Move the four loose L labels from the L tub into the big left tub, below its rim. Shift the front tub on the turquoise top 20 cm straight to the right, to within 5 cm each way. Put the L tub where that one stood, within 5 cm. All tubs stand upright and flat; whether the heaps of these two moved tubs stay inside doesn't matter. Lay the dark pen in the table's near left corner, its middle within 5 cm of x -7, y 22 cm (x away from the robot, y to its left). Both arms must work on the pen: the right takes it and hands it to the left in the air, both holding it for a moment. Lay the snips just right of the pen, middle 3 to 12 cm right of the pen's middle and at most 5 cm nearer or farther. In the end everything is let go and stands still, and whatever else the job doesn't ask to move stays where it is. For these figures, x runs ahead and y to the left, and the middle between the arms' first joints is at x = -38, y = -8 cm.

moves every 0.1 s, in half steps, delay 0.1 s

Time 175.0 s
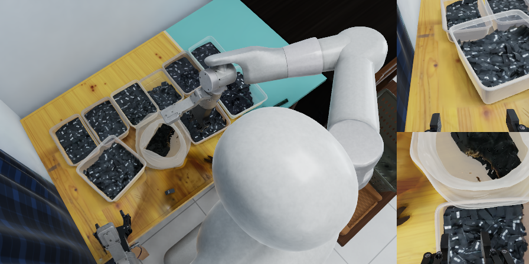C567 R502755370477597493447493585033e594672379 L436759293453543577586500552071e515705184

R617500563510504492500
R617504563507504493500e594488458
R616510560505504496500e593494449
R617522556
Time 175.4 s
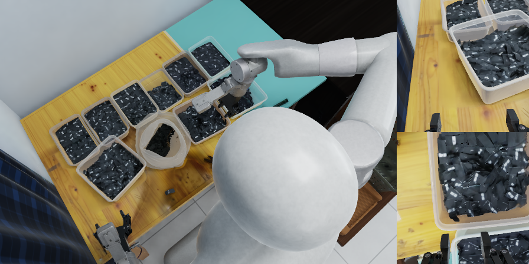C567 R525756383481598500448490585033e613667372 L436759293453543577586500552071e515705184

R614528553
R590524542
R565518530
R531510514
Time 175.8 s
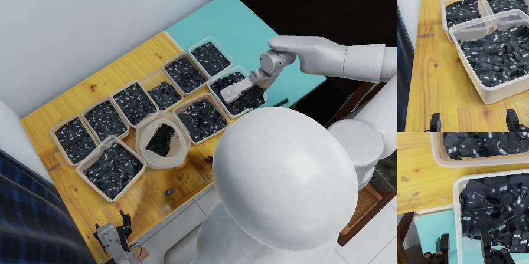C567 R544760393481598501449490585033e626666364 L436759293453543577586500552071e515705184

R514504505
hold
hold
R502518501
R499534504500496500500
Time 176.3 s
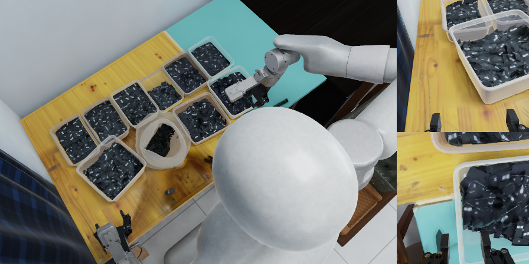C567 R547761394482598501449490586033e627665363 L436759293453543577586500552071e515705184

R499552502
R500562500
R502556494
R502548494
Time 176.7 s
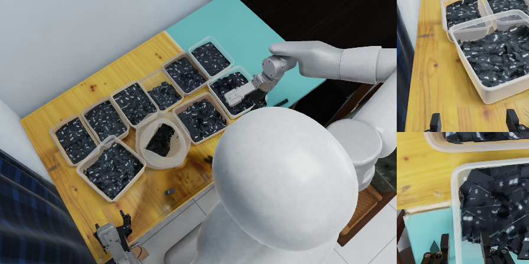C567 R547771395481598501448489585033e624667365 L436759293453543577586500552071e515705184

R501526496498500499467
R501510496498500499467
R500500500500500500480
hold
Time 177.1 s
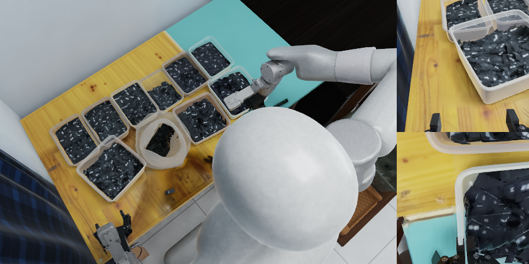C567 R547776395482598500448490585002e622669367 L436759293453543577586500552071e515705184

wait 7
R514496507
R529492515
R547486530
R557480541
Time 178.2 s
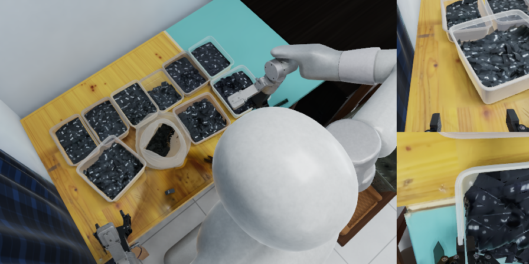C567 R551775396482598500447491584002e624668365 L436759293453543577586500552071e515705184

R565484554
R566488560
R570494565
R567496568
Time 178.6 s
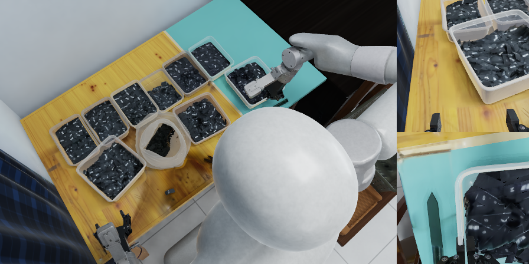C567 R566773407482598499447491584002e628666361 L436759293453543577586500552071e515705184

R569498569
R569498566
R561502559
R554508552
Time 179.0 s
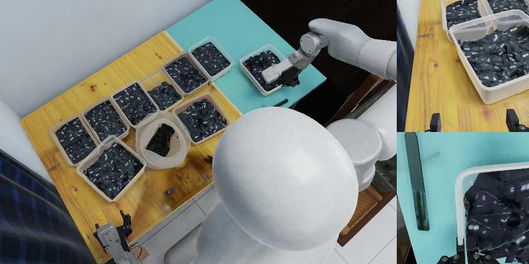C567 R579772419482598500448490585002e629666361 L436759293453543577586500552071e515705184

R540516534
R527520521
R510518510
R503512502
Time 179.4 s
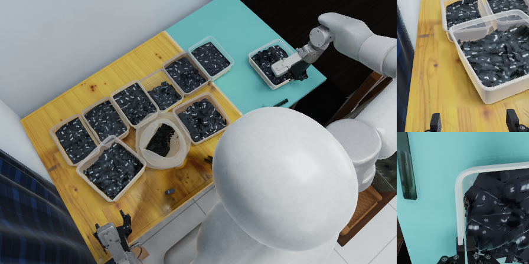C567 R586775426482598501448490585002e626667363 L436759293453543577586500552071e515705184

R497506501500500500531
R497502501500500500531
R498502499500500500523
R500502500500500500506
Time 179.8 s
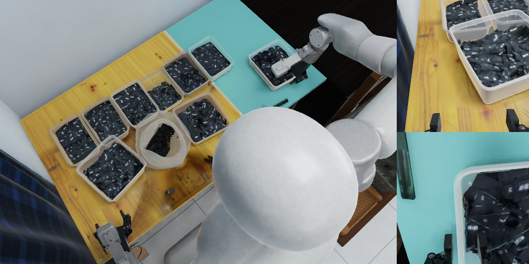C567 R586776426482598501448490585031e626667364 L436759293453543577586500552071e515705184

hold
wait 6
R500480500
R500458500
R480442479502500497491
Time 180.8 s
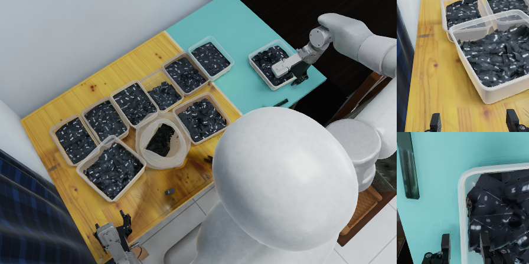C567 R586774425483598500448491585031e627667363 L436759293453543577586500552071e515705184

R460438456503500492491
R438466428501498491494
R427494412501498488500
R426508403500496486500
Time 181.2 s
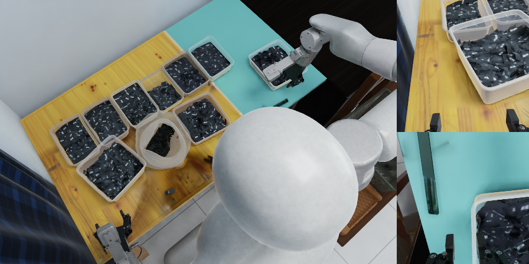C567 R578767414490600501448494585023e631664359 L436759293453543577586500552071e515705184

R430510404499496484500
R447510425497496491500
R461508447499496494500
R483504476
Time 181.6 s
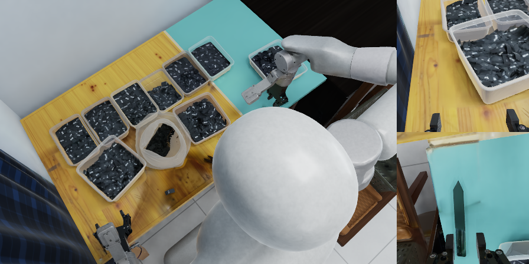C567 R566769396500600500447500585023e629665361 L436759293453543577586500552071e515705184

R491500492
hold
hold
R502516501
R502532501
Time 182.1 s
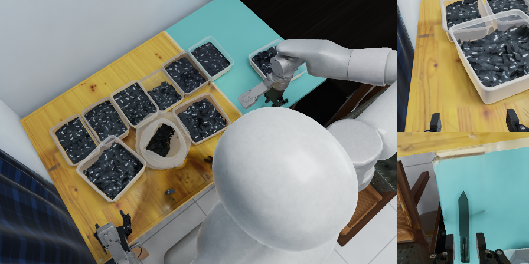C567 R564770396500600501446499584023e627666363 L436759293453543577586500552071e515705184

R502546497
R501552498
R502548497
R502542497
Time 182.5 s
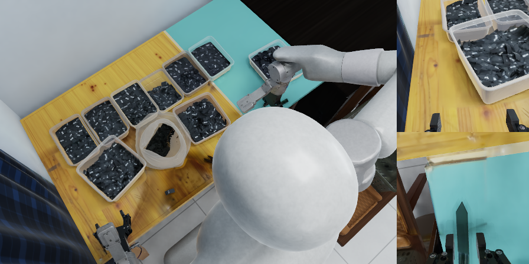C567 R564779396500600501446499584023e624668365 L436759293453543577586500552071e515705184

R501528498
R501516498
R500510500
R501508498
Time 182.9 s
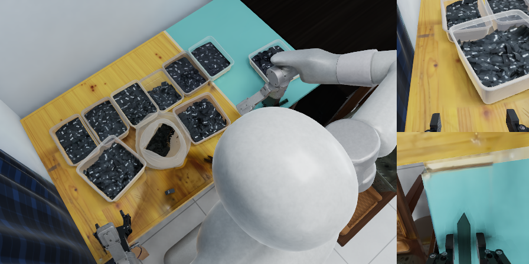C567 R565783396500600500446500584023e623669366 L436759293453543577586500552071e515705184

R501506498
R500506500
R500504500
hold
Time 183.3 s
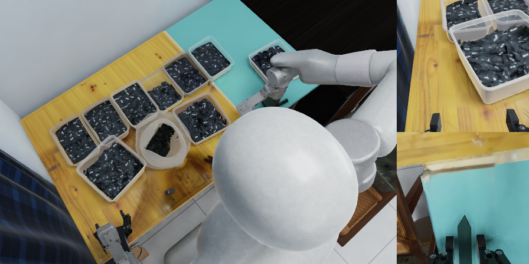C567 R565784396500600500446500584023e622670366 L436759293453543577586500552071e515705184

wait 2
R498504499
R498504499
R500504500
R501504498
R501504498
R501504498
R501504498
R501504498
R501504498
R501504498
R501504498
R501504498
R501504498
R501504498
R501504498
R501504498500500500487
R501504498500500500487
R501504498500500500492
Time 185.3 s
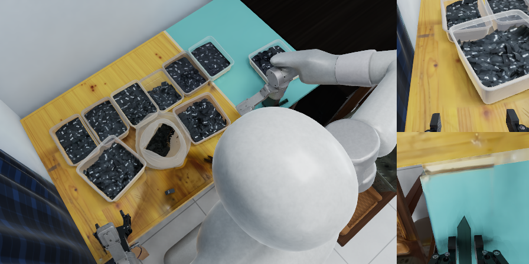C567 R565785396500600500446500584013e622670367 L436759293453543577586500552071e515705184

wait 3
R500502500500500500506
hold
R498478499498502499500
R498456499
R481436506494512498500
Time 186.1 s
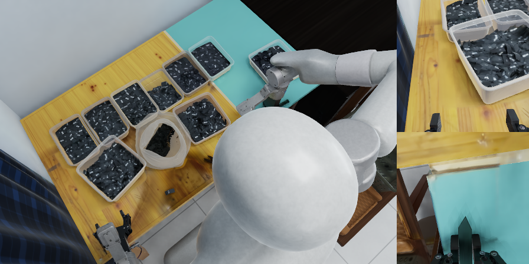C567 R565783394501600499446502584013e622669367 L436759293453543577586500552071e515705184

R469428506488522497500
R457432510488524497500
R458438508488524497500
R455446506487524498500
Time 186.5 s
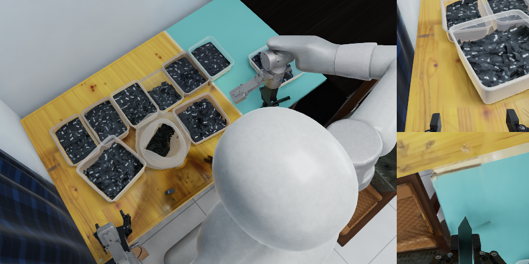C567 R560770394504599488461513591013e621668368 L436759293453543577586500552071e515705184

R453450504487526498500
R451456501486526500500
R446460497486526503500
R444468493488526504500
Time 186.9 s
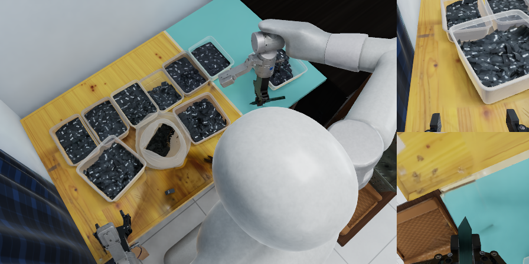C567 R552761393503597476479524595013e615668371 L436759293453543577586500552071e515705184

R444472491487526505500
R443480488487526508500
R442486485487526508500
R443490481487526508500e482500509
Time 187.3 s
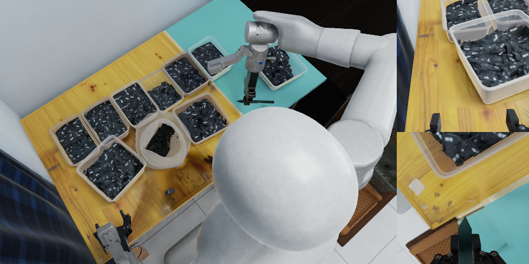C567 R539756389491593465499535594013e610669374 L436759293453543577586500552071e515705184

R442492482489526509500e485500507
R444488486490526508500
R441488484489526509500
R443494481487526508500
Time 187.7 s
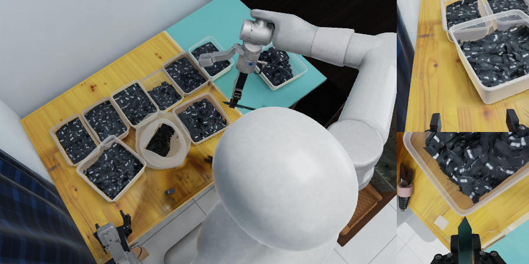C567 R526754386477589460515543589013e608672375 L436759293453543577586500552071e515705184

R446496480487526508500
R444494479487526508500
R445494477485526507500
R445494477487524508500e494510501
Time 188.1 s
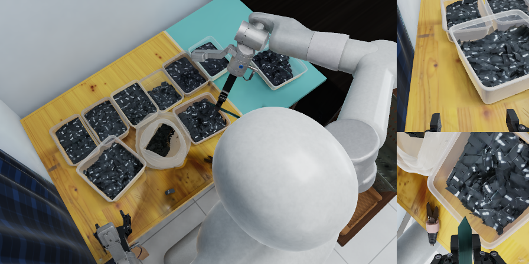C567 R515752382465584458528552581013e607676375 L436759293453543577586500552071e515705184

R445494482489524509500
R446494480487526508500 L506494516497502508467
R444492479487526508500 L509486533493506517467
R444492479489524509500 L514474553491510523478
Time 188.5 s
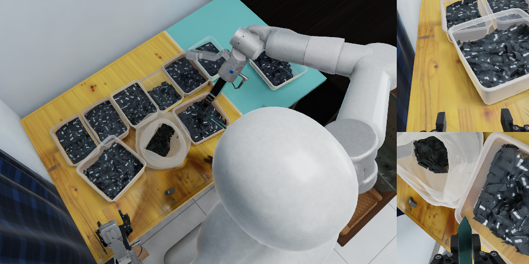C567 R502751378450576459541563567013e605679375 L437758296452543576586507550043e514706185

R444490479488524511500 L518468563490512529495
R444492479486526510500e493500503 L524466567491514530500
R444492479487526508500e491502503 L528470565490514529500
R444490479490524508500 L535472565489514534500
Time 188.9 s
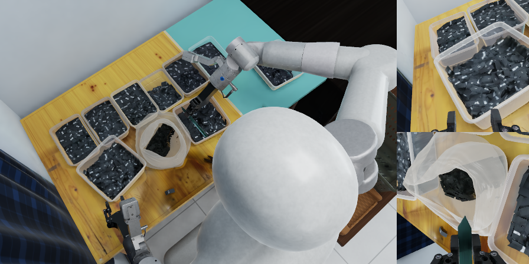C567 R491749374438569463547571553013e605680375 L441753307450539577586529542038e509711187

R443488478489524509500 L545470569490516536500
R444490476486524510500 L556476567488516538500
R443490478486524510500 L561480566488516538500
R444492476487524508500 L567484565488518538500
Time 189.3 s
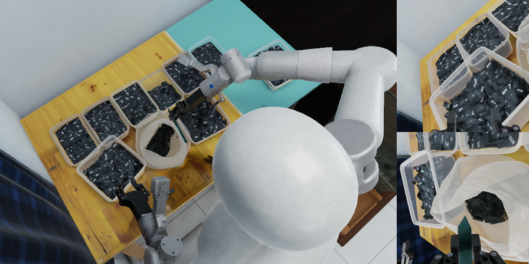C567 R479748371427562470551578536013e603683374 L450747320447532579577556529038e504717191

R442490475487524508500e487548487 L565482564490518539500
R442488475486524510500e485558483 L565484564488516538500
R443492471483526510500 L564482563488516538500
R451496472487522508500 L552486552492514529500
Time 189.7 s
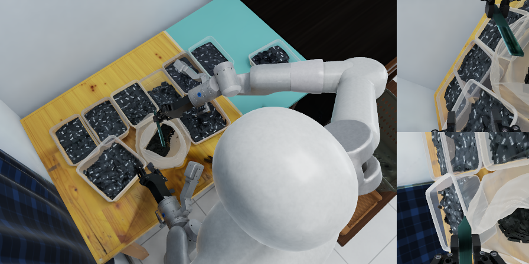C567 R467746368418554480551584519013e599691373 L463744332449524582559580514038e498723199

R455492477490518508500 L537490538495510521500
R476494486494510505500e491540482 L521496519498504511500
R492496490e500526486 L507500507
hold
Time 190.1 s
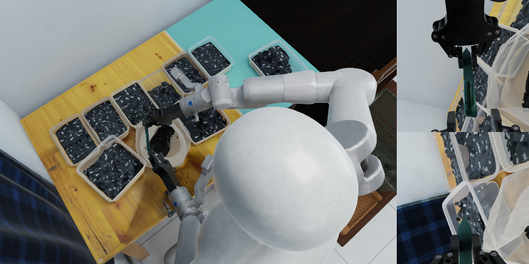C567 R460745364414550486549587508013e596698370 L469742339451520585549587508038e496727204

hold
R497494501
R497494501
hold
